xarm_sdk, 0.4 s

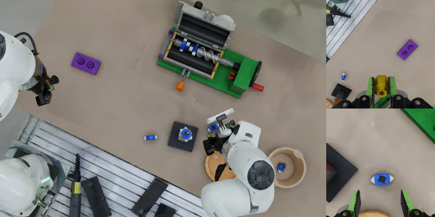R 411 -117 71, 26 31 -92, 78 -63 1, 58. L 303 356 344, 0 0 -100, 72 70 0, 23. Camera 275 16 1325, 10 5 -99, 44 -90 0
right.set_servo_cartesian([410.7, -116.6, 71.3, 179.6, -23.7, 51.4])
right.set_gripper_position(568)
left.set_servo_cartesian([302.6, 356.1, 343.6, -179.8, -0.1, 134.3])
left.set_gripper_position(220)

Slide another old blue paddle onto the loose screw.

right.set_servo_cartesian([418.3, -113.6, 60.7, 179.9, -23.9, 54.4])
left.set_servo_cartesian([302.5, 355.9, 343.4, -179.8, 0.0, 134.4])
left.set_gripper_position(0)
